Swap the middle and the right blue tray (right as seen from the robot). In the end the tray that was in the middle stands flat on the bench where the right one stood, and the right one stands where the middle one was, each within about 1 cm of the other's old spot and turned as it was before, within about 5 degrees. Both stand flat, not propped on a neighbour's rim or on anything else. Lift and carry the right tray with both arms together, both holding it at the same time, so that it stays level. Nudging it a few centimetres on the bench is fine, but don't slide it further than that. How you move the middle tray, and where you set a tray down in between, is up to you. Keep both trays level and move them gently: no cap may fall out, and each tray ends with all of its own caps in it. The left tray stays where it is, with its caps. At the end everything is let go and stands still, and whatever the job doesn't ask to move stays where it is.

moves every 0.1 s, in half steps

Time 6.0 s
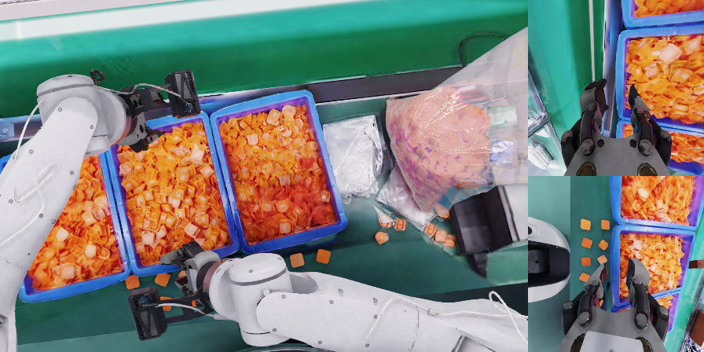C579 R467765268443581516479467592035e573729235 L453767329524593527522522405036e409695237

hold
R502512502 L498510500
R502522504 L498520500
R504520504 L498520498
R504518502 L504518496
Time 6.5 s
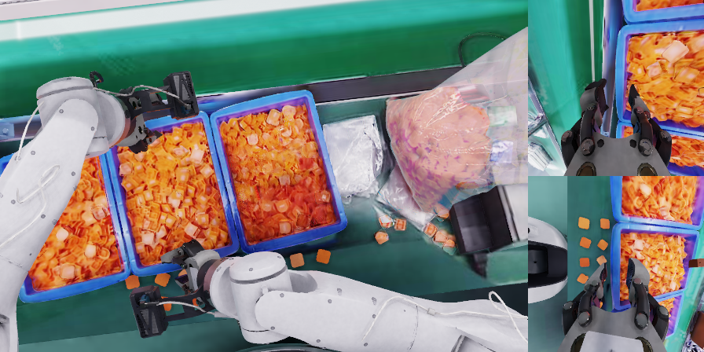C579 R467768269443580516479467592035e573729234 L452769330524593528522523405036e409696237

R502516502 L504516498e497486508
R502518502 L502516498e497482508
R502516502 L496512500
R502514502 L498512500
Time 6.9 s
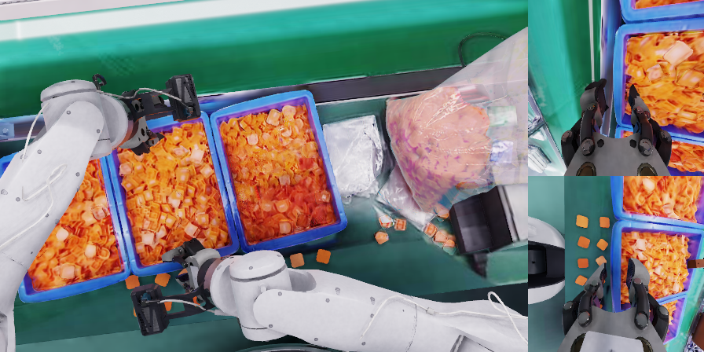C579 R467770269443580516479466592035e573729234 L452772329524593528522522405036e409694238

R502514500 L500514500
R502514500 L502514498
R502510500 L502510498e499490506
R502504500 L502504498e497488506
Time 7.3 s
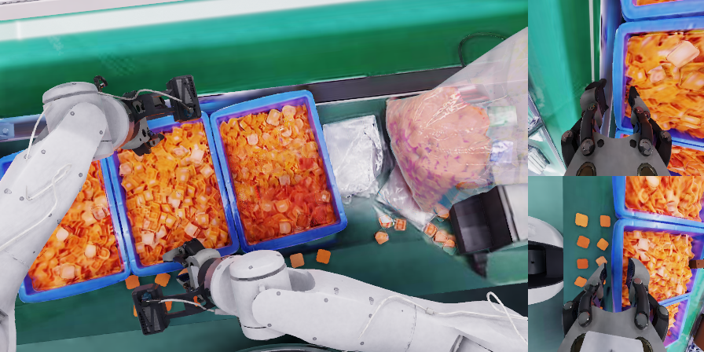C579 R467772269443580516479467592035e573730234 L452774330525593528522522405036e409694239

hold
hold
hold
R500502500498500500465 L502502498500500502464
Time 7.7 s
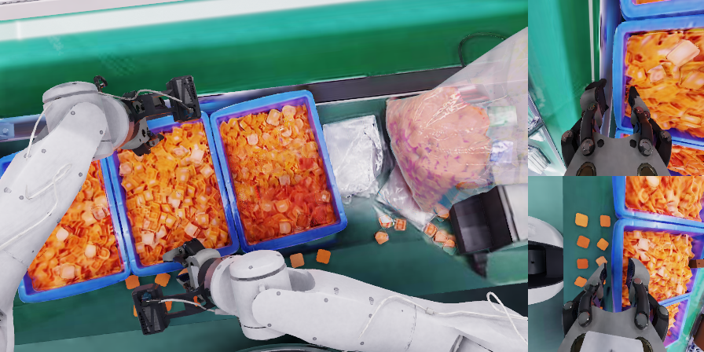C579 R467772269443581516479467592035e573730234 L452774329524593528522522405036e409693239

R500500500498500500465 L502500498500500502464
R502500502500500500477 L502500498500500500477
R502500500500500500480 L504500500500500498479
R500496500500500500480 L504494500500500498479e495484506
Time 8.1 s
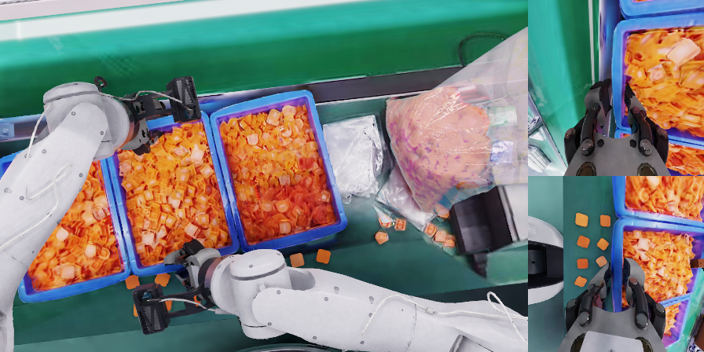C579 R467772269443581516479467592021e573729234 L452774329524593528522522405021e409693239

R500490500500500500480 L502490500500500500480e493480505
R500480500 L502482500
R498470502 L502472502
R495466506 L501468506
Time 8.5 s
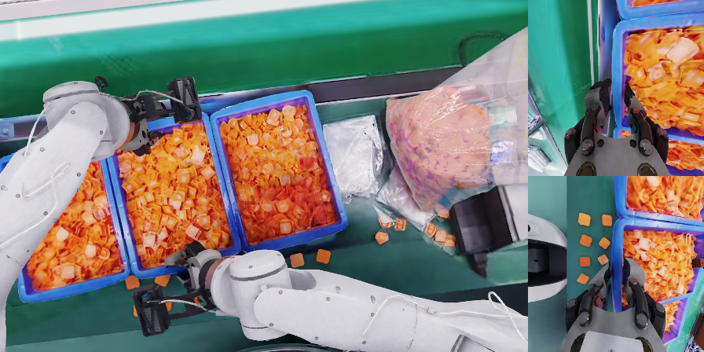C579 R467770269444582515478468592021e573729234 L452772328523593527522522405021e408690239

R495464506 L499468506
R495474506 L499478506
R493484505 L499486506e496486504
R494488503 L499492506e496488504
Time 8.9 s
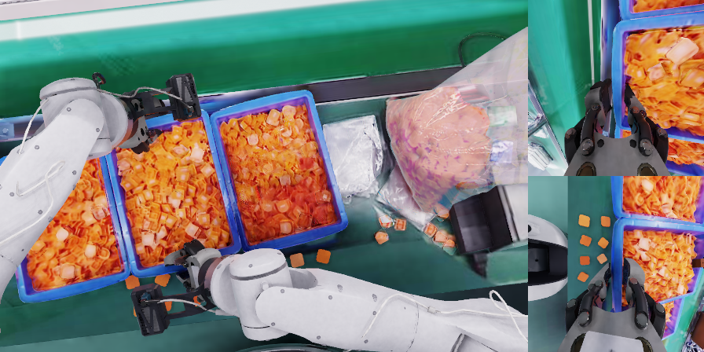C579 R468768269444581515478468592021e573729235 L452769328524593527521522405021e407688239

R494488503 L500492504
R494490503 L500494504
R494490503 L500494504
R496490504 L500494504
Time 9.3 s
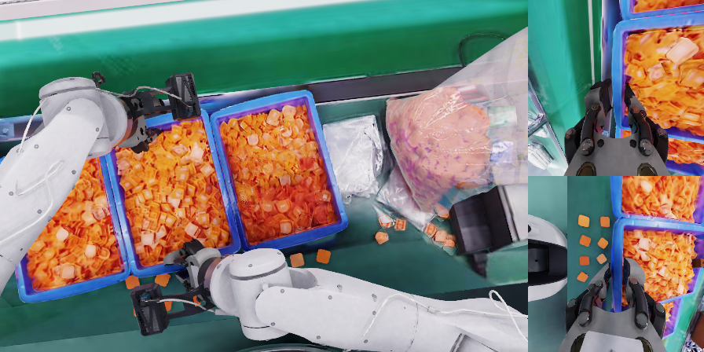C579 R467767269444581515479468592021e573729235 L452769329523593527521522405021e407688240

R496492502 L500496504
R496494502
R496496500
R498496500
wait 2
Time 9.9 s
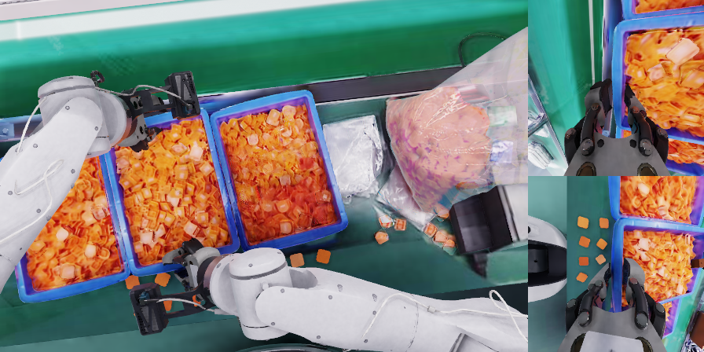C579 R467767269443581516479467592021e573729235 L452768329524593527522522405021e406687240

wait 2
R500494498 L502494498
R500488496 L502490496
R503474494 L503474492
R503462490 L503462490
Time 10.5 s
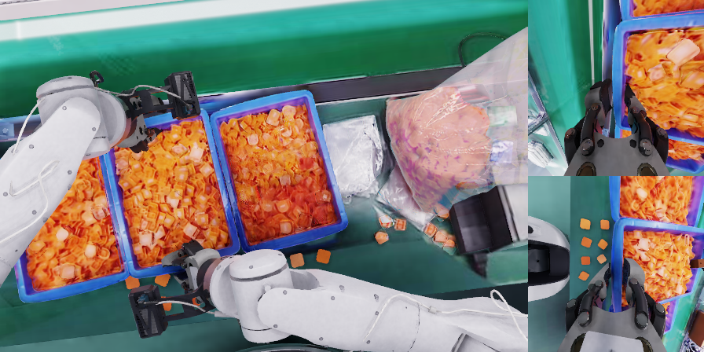C579 R467763268443581515479468592021e572729235 L452765328524593527522522405021e405686239

R503446488 L503444486
R502438484 L502436484
R490442481 L490438481
R480450478e475484526 L480448478e464466480
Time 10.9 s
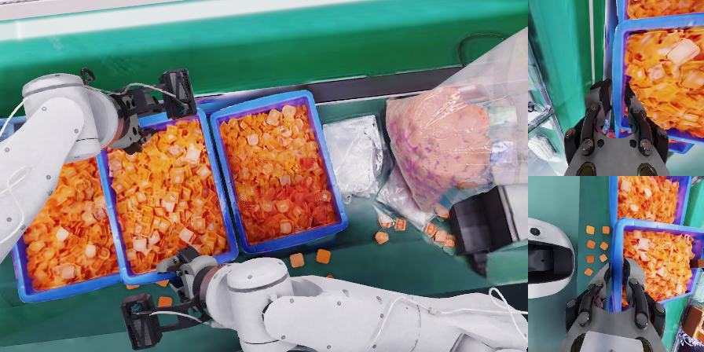C579 R466752264443581515479468592021e569728237 L452754324524593527522522405021e400682236

R463468472e463482528 L461466472e459470472
R451484471 L447480468
R439498468 L435496463
R437504465 L433502463
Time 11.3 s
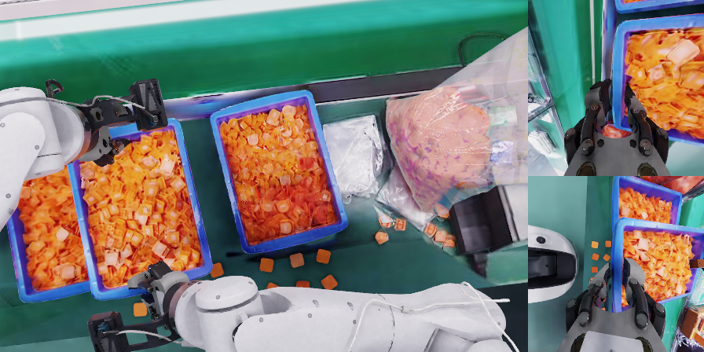C579 R456748259442580516479467592021e560725240 L441750319524593528522523405021e391678229

R435506465e440482512 L431504463
R435506465e440476514 L433504463
R437506469 L431502465
R439506470 L435502465
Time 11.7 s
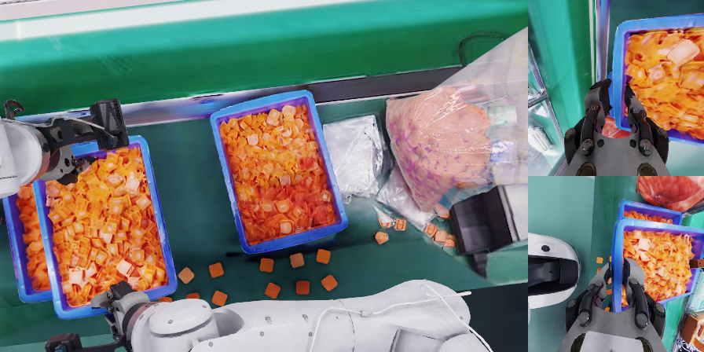C579 R443748252442580516479467592021e549722241 L429750312524593528522523405021e385676221

R462506480 L458502478
R468508483e469480509 L466504480
R467510485e469476513 L464506480e486484478
R467510485 L462506480e486482476
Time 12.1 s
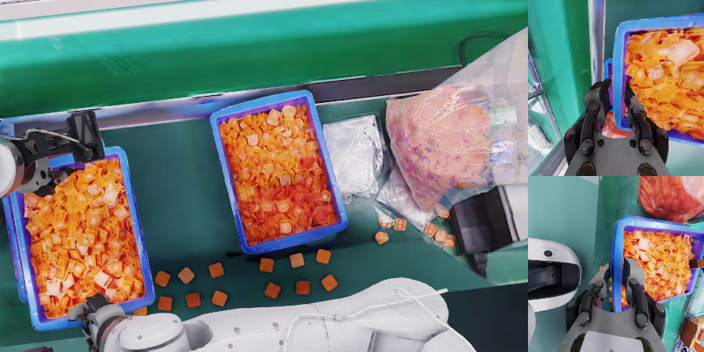C579 R435748248442580515479467592021e542719242 L421750308524593528522523405021e382674216

R479508490 L475502487
R485512492 L481506490
R486514495e485484511 L483510490
R487516493e487480513 L483512490
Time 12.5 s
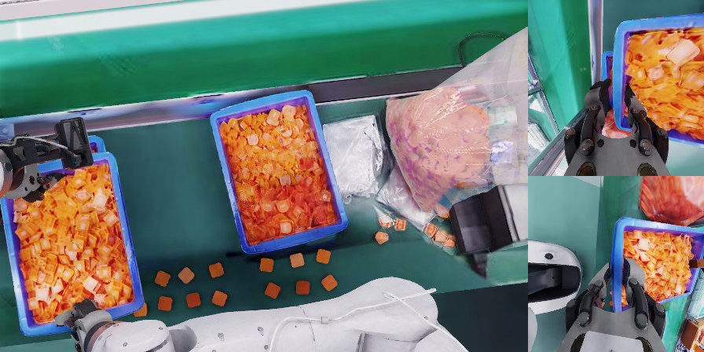C579 R432749247442580515480467592021e539718242 L418751307524593528522523405021e381673214

R490514497 L485510492
R492512497 L487508493e496486498
R496514498 L493510493e498486500
R500516500 L494512497
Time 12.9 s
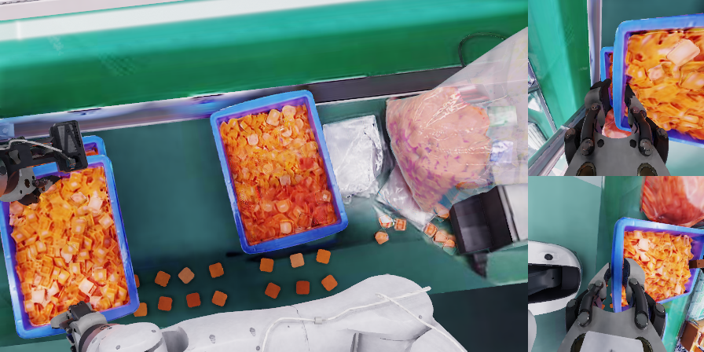C579 R430751246442580515479467592021e537716243 L416753306524593528522523405021e380672213

R502518502e501490512 L498514498
R504518502e503488514 L498514498
R506514505 L500508498
R506512503 L500504498
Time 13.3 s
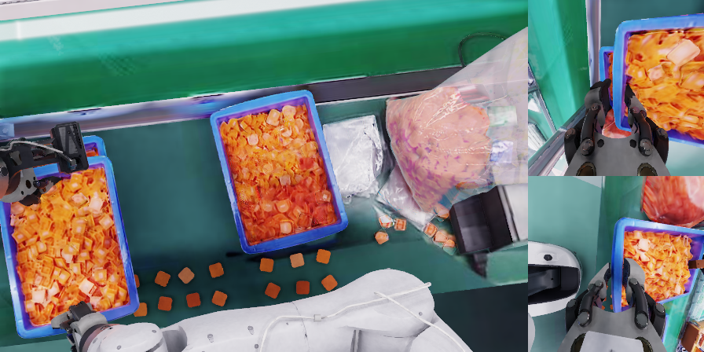C579 R430752246442580515479467592021e538715244 L416754306524593528522523405021e380672213

R506510503 L498504498
R506510503 L498504498
R506510503 L500504498
R506510503 L500504498
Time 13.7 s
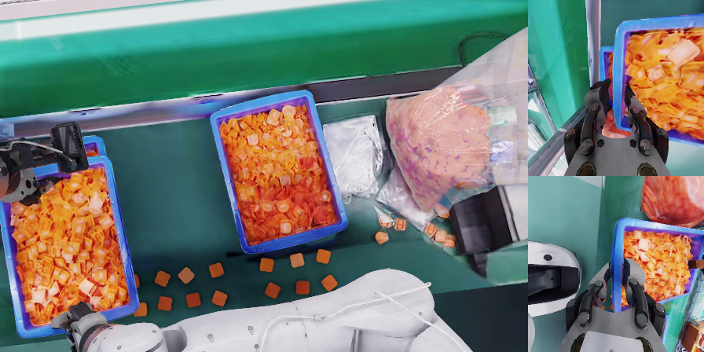C579 R430752246442580515479467592021e538715244 L416754306524593528522523405021e380672213

R506510503
R504508502
R504506502
R502504502
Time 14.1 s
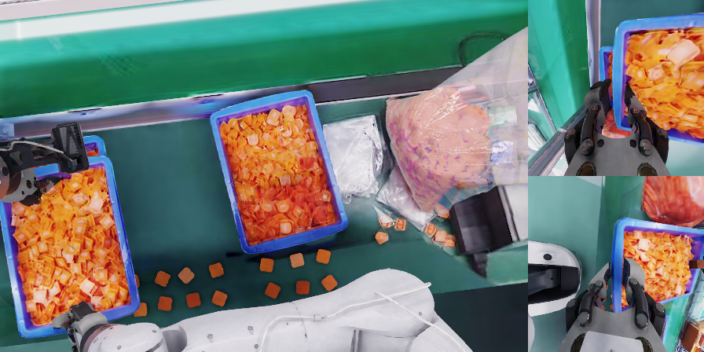C579 R430753246442580516479467592021e538715244 L416754306524593528522523405021e380672213

hold
hold
hold
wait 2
R502500500500500500515 L498500500500500500515
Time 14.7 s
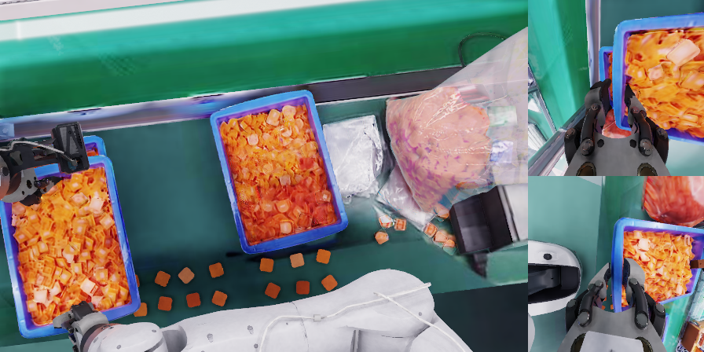C579 R430753246443581516479467592021e538715244 L416754306524593528522523405021e381672213

R502500500500500500515 L498500500500500500514
R502492498500500500513 L500492500500500500513
R500482496 L502484500
R514464497e508482523 L514466505
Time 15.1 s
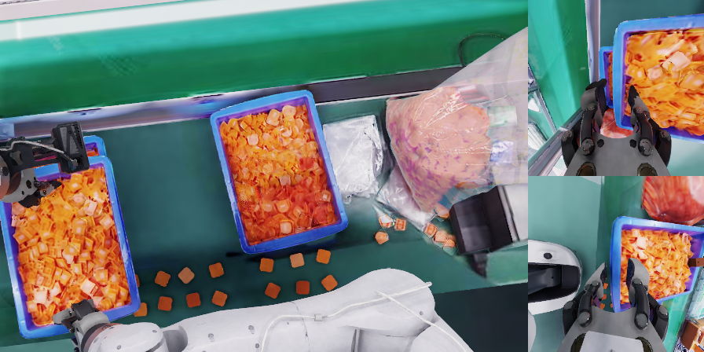C579 R431751246443581516479468592034e538714245 L416753306523593527522522405034e381671214

R528452499e519476532 L525454511
R549458513 L544454521e508476521
R560470518 L558462526e515480532
R568482525502500500500 L564476527
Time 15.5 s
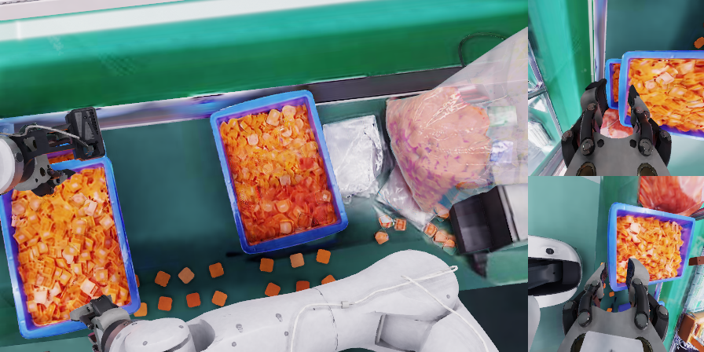C579 R441744248443581516479467592034e546712251 L424746309523593528523522405034e382668218

R570490525e569484535 L566484527
R572496527e573478536 L568490525
R571500531 L564494527
R571502529504500500500 L566496527
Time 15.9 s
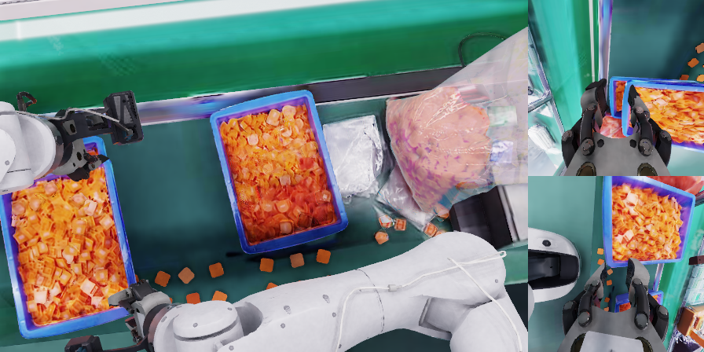C579 R454743253443580516479466592034e560709256 L437745314523593528522523405034e387669226

R571502529 L566498527
R569504529e579478514 L566500527
R569506529e579474512 L564504527
R573510530 L564506527
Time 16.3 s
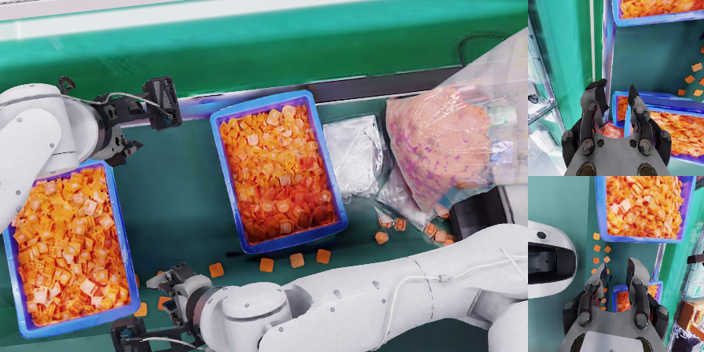C579 R467743259442580517479465591034e575706258 L450746320523593528522523405034e394670234

R574514526 L566508525
R572516525 L566512525
R570518527502500500500 L564514525
R570520525 L562518524
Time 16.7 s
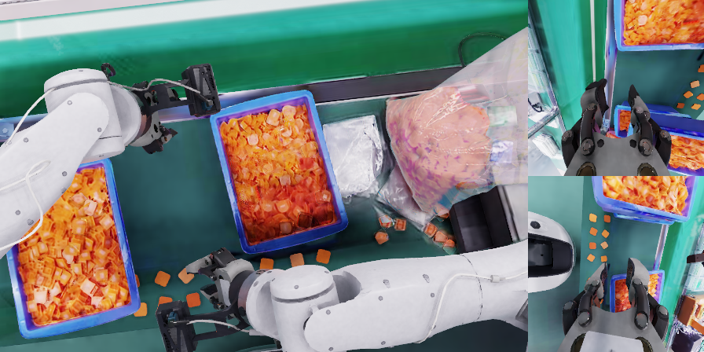C579 R481746264442579518479464591034e590704255 L462748325523593528522523405034e403672242

R570524525 L562520522
R570526525 L562522522
R570528525 L562522524
R570530523 L560524524e558528524
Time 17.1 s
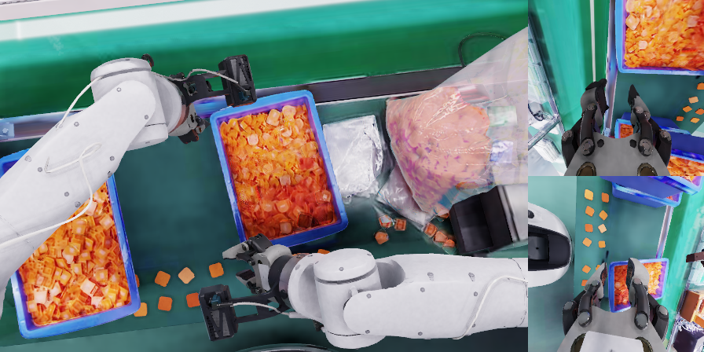C579 R492750269442579518479464591034e602702250 L473752329523593528522523405034e413675247

R570530523502502498500 L560524524e560530522
R568532521 L562526522
R566534519 L562526524
R562534518 L556526522
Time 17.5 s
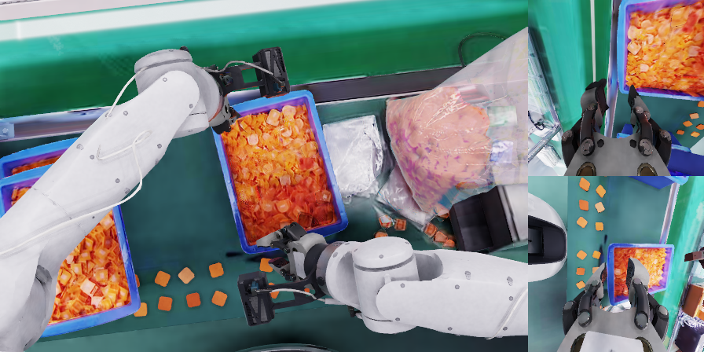C579 R504755274442579520479462590034e613698243 L485757334524593528522523405034e425679251

R556532518e536494461 L545524517
R545526513e527498469 L535520512
R524514504 L517512508
R516514504 L514510505
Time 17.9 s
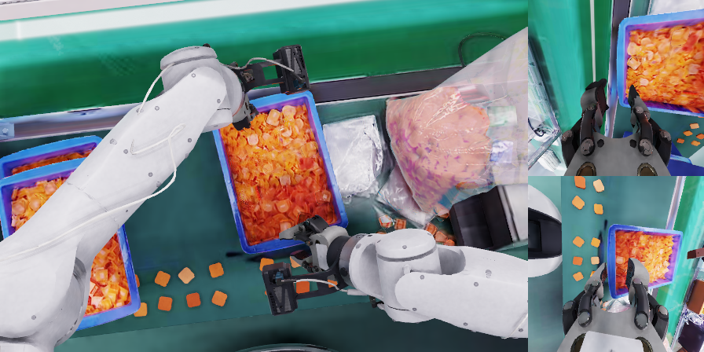C579 R513760277443580520479463590034e619697238 L492761337524593528522523405034e435681253

R516516504 L511512507
R520518504 L516514504
R516516500 L512512503
R510512499500498500500 L508508503
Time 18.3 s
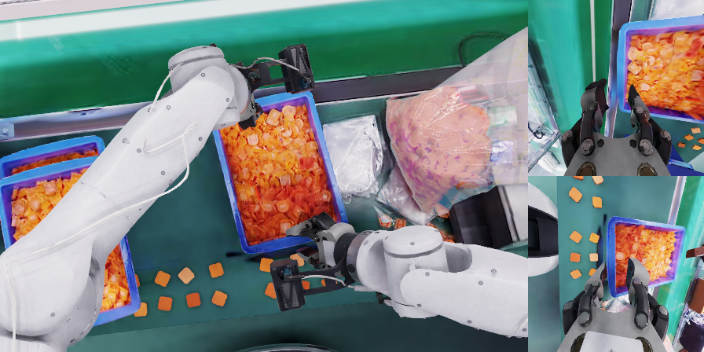C579 R516762278442579520479462590034e620696236 L494764337523593528522523405034e439683253

R506512497 L508508503
R506514497 L506508503
R506516497 L504510500
R506516497 L504510502
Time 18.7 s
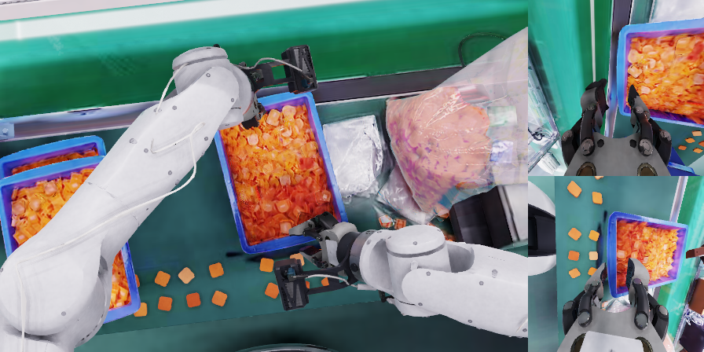C579 R517764279442579520479462590034e620696235 L495766338523593528522523405034e441683253

R504512496 L504508502
R500506496 L502504500
R500504496
R501502494
R499502494
R499502494
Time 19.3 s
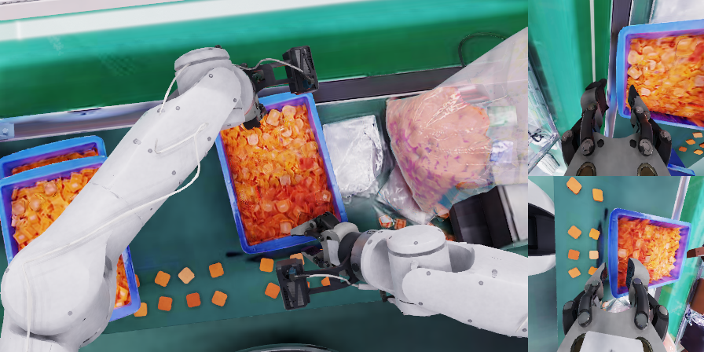C579 R517765279443579520479462590034e620696235 L496766338524593528522523405034e442684253

R498502496
hold
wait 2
R500512502 L500512500
R500522502 L500522500
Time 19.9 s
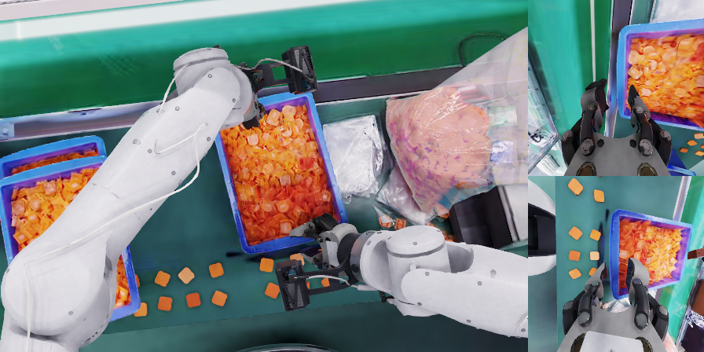C579 R517767279442579519479462590034e620697235 L496768338524593528522523405034e442684253

R502522502 L500522496
R500518504 L502516496
R499516506 L502514500
R501516506 L500516500
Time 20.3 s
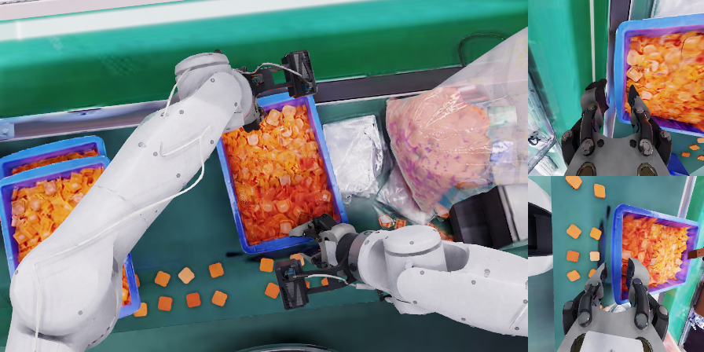C579 R517770279442579519479462590034e619698236 L496771338524593528522523405034e444685253

R502514504 L500514500
R500512504 L502514498
R500512504 L502512498
R500512504 L502512498
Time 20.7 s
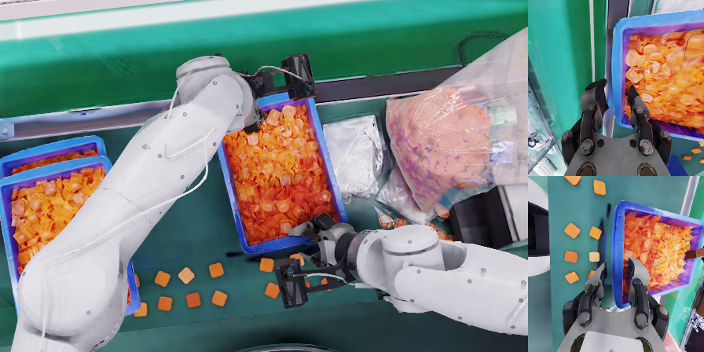C579 R517773279442579519479462590034e619699236 L496773338524593528522523405034e445687252

R502508504 L500508500
R500504502
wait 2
R502500504
R502500504
hold
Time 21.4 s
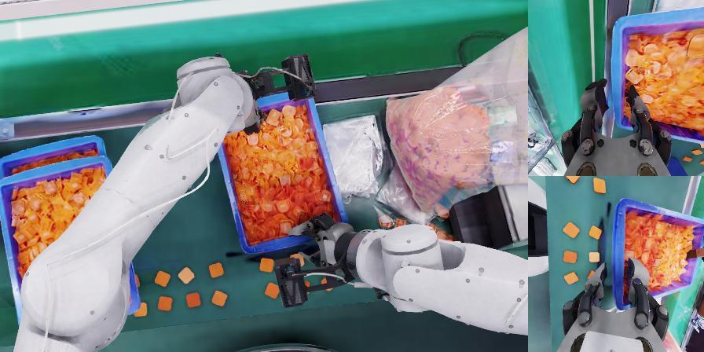C579 R517773280442579519479463590034e618699236 L496774338524593528522523405034e446687252

R502500502500500500466 L500500500500500500465
R502500502500500500466 L500500500500500500465
R500500500500500500478 L500500500500500500478
R500500498500500500479 L502500500500500500480
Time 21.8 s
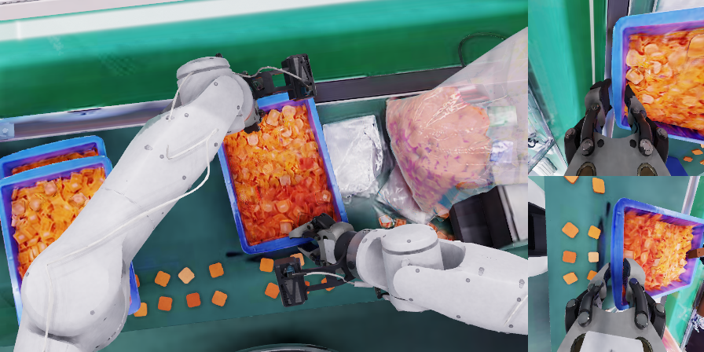C579 R517773280442579520479462590021e618699236 L496774338524593528522523405021e446687252

R500496500500500500479 L502494500500500500480
R500490500500500500479 L500490500500500500480
R500480498 L502482500
R498470502 L502472504
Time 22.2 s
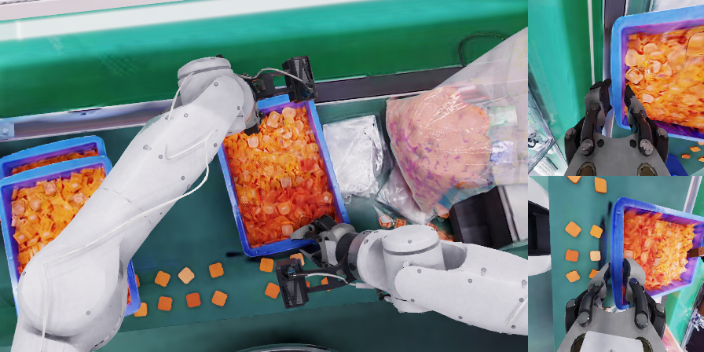C579 R517772279443580519479463591021e619699236 L496773337523594527521522405021e445686252

R496466504 L501466508
R495468506 L501468508
R496478504 L501478506
R496486504 L499486506
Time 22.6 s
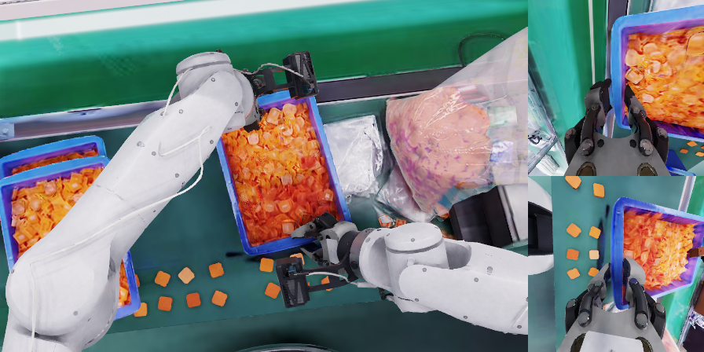C579 R517769279443580519479463590021e620697236 L496769337523593527521522405021e443685253

R496492502 L499492506
R496492504 L501492506
R496492504 L501492506
R496492504 L499492506
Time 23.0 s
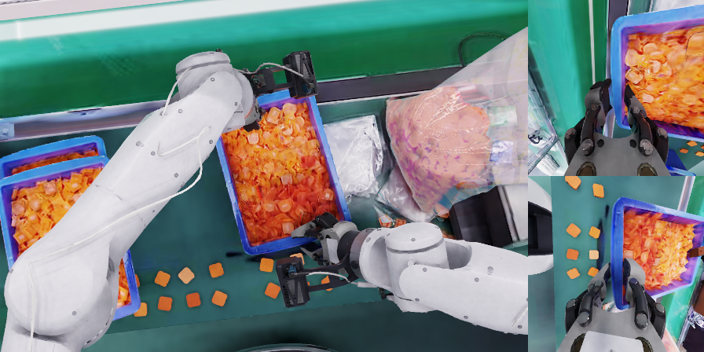C579 R518768279443580519479463590021e620697236 L496769337523593527521522405021e443685253

R496494502 L500496504
R496496500
R496496500
R496498500
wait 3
R494494497 L498496500
R492490497 L496492500
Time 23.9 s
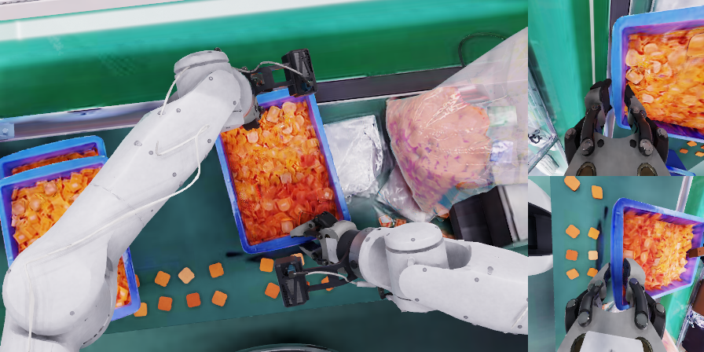C579 R517768280443580520479463590021e620697236 L496768338524593528522523405021e442684253

R482484496500502502490 L486482497
R475478493 L476478496
R459478492 L460476494500502500490
R446480493 L448480493
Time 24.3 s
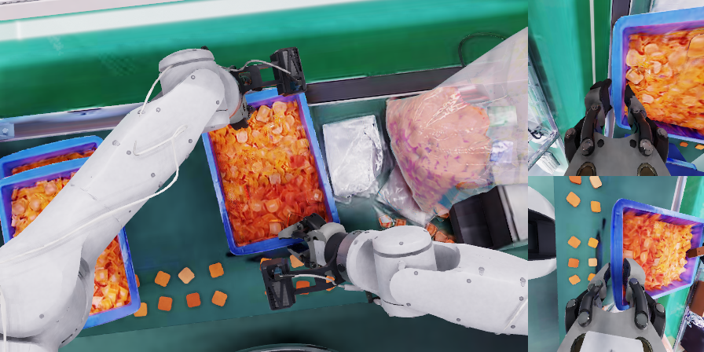C579 R512764279442579520480462591021e617698238 L491765337524593528522523405021e436683253

R437490490 L437488490
R433496489 L433496489500502502490
R431502489500500502490 L431500489
R431504489 L433502489
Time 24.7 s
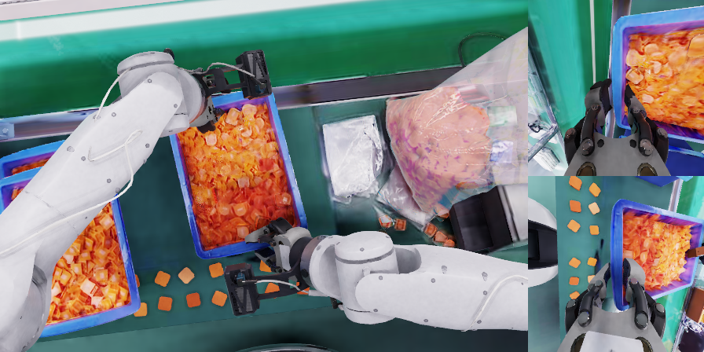C579 R498762277441578521481462590021e606705244 L477763335524593528521523405021e423681250

R431506489 L433504489500502504490
R431506489e434538515 L431504489
R431510487498500500490e435540509 L433508487
R433516487 L435514485
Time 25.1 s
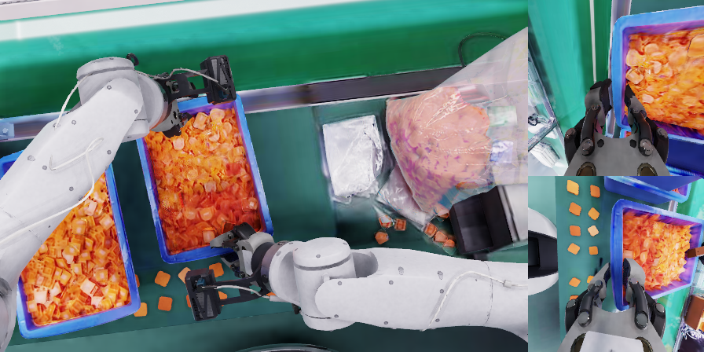C579 R484762275441578521482462591021e595711248 L464763333523593528521523405021e414680247

R445528486 L445528486
R459536488 L459536488
R475532489 L473530489
R481530490 L481528490
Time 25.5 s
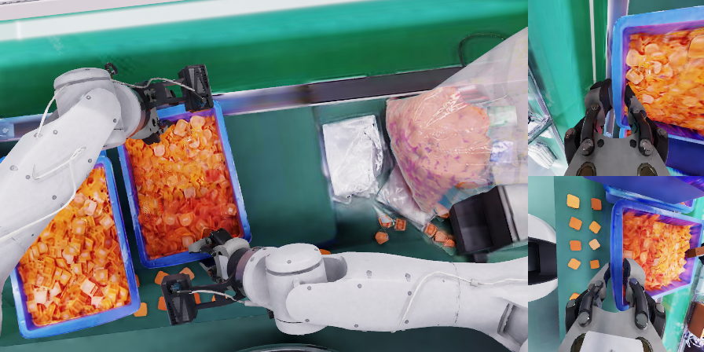C579 R476767274441578521482462591021e587714248 L456768332523593528521523405021e411682244

R487530493 L485526490
R489528491 L489526491
R491522493 L489518491
R491518493 L489514491
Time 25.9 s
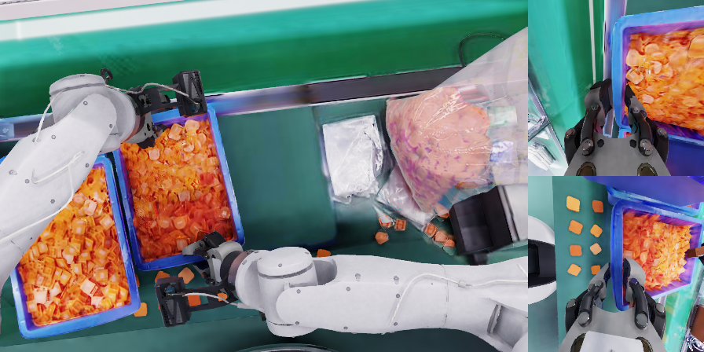C579 R474770273441578521482462591021e584716248 L454771331523593528521523405021e410683244

R491514491 L491512491
R493514491 L491510491
R495512493 L493510491
R497514494 L495512491
